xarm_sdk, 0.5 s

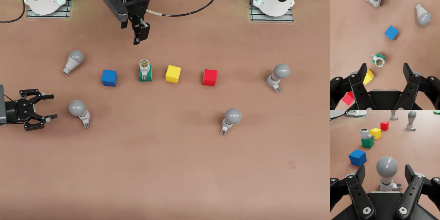R 554 -357 158, -27 91 -32, 96 29 1, 73. L 338 -91 264, 21 -24 -95, -83 -56 -4, 77. Camera 859 22 1042, -31 0 -95, 0 100 1
right.set_servo_cartesian([554.3, -356.8, 157.9, 177.9, -71.6, 108.7])
right.set_gripper_position(708)
left.set_servo_cartesian([338.0, -91.0, 264.0, -177.3, -18.2, -56.8])
left.set_gripper_position(745)

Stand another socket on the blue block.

right.set_servo_cartesian([556.7, -347.3, 37.4, 180.3, -73.1, 108.0])
right.set_gripper_position(706)
left.set_servo_cartesian([423.0, -25.2, 315.6, -178.4, -2.7, -101.9])
left.set_gripper_position(810)
